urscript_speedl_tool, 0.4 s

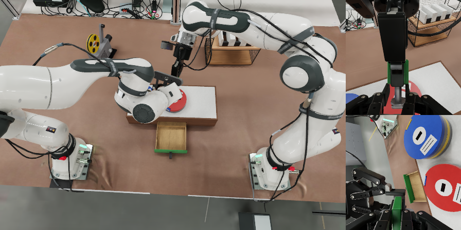R 11 817 520, -27 65 -71, 25 76 60, 14. L 4 835 505, 28 67 69, 93 0 -37, 32. Camera 1116, 1 92 40, 100 -1 0

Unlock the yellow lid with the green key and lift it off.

speedl(in_tool([-0.002, 0.002, 0.000, 0.01, 0.01, 0.01]), a=5) # right
rq_move(255) # right
speedl(in_tool([0.004, -0.029, -0.077, 0.00, -0.06, 0.01]), a=5) # left
rq_move(164) # left
